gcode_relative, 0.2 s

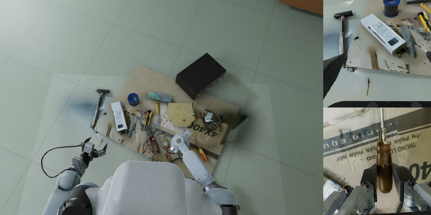R 320 -144 29, 11 -8 -99, -58 -81 0, 21. L 300 334 212, 79 -22 -58, -28 -96 -2, 101. Camera 55 -20 1461, 35 1 -94, 5 -100 1

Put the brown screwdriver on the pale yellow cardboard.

T1 G91 G1 X2.2 Y-1.0 Z28.1 A-0.1 B-0.1 C0.2 S0.0
